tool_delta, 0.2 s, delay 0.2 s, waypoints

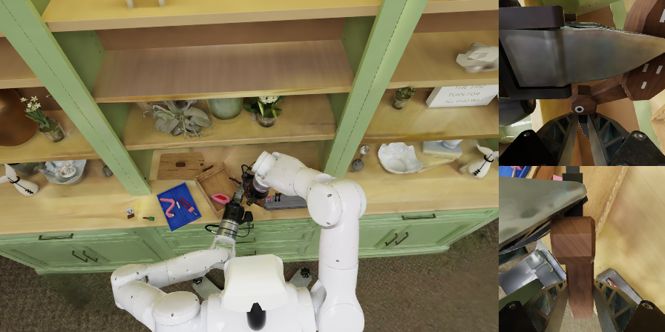R 1 1117 557, -18 98 13, 56 -1 83, 26. L -64 1061 586, 25 -11 96, -21 96 16, 9. Camera 1265, -2 84 54, 100 2 0

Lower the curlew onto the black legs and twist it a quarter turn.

R499499501501499499474 L500500500500500500513
